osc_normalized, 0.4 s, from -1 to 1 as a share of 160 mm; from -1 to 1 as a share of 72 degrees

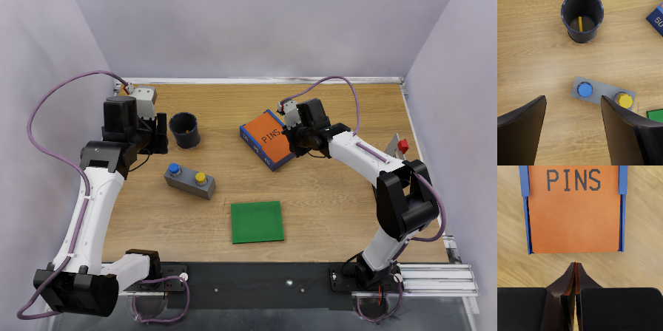R 381 -107 105, 52 38 -77, 60 -80 1, 1. L 309 276 263, 76 -7 -64, -9 -100 0, 59. Camera -172 17 979, 49 1 -87, 0 -100 -1

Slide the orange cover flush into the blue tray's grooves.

[-0.210, -0.492, 0.485, 0.021, -0.090, -0.216, 0.05, 0.000, 0.000, 0.000, 0.000, 0.000, 0.000, -0.39]
